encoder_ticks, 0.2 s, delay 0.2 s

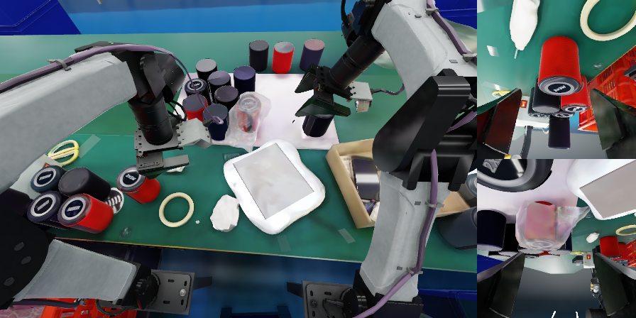R joints 1 134 135 -90 -22 96, 455 -129 164, 2 37 -93, -100 8 1, 87. L joints -10 95 80 -77 -9 61, 273 241 144, -3 16 -99, -95 -32 -3, 86. Camera 45 -6 546, 50 8 -86, 7 -100 -5
2059,3571,3585,1026,1802,3141,87,1937,3133,2954,1169,1950,2745,86

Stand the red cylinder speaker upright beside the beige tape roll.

2059,3571,3585,1026,1802,3141,87,1942,3123,2960,1152,1980,2764,87
